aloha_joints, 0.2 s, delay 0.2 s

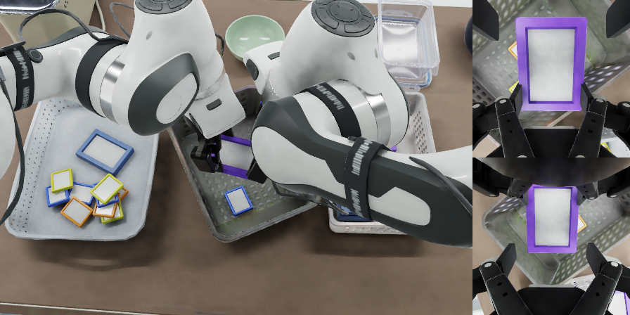R joints 14 -4 26 -125 14 132 -46, 404 -4 160, 4 24 -97, 98 -19 0, 87. L joints -38 -3 -2 -126 -12 127 71, 418 59 133, -3 -17 -99, -98 20 0, 66. Camera 11 -2 858, 48 4 -88, 8 -100 -1
[-0.671, -0.045, -0.039, -2.199, -0.201, 2.223, 1.240, 0.75, 0.251, -0.062, 0.449, -2.188, 0.246, 2.307, -0.806, 1.00]

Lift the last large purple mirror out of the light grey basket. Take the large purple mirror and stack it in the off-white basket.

[-0.667, -0.063, -0.044, -2.211, -0.198, 2.223, 1.230, 0.57, 0.251, -0.068, 0.449, -2.201, 0.245, 2.312, -0.804, 1.00]
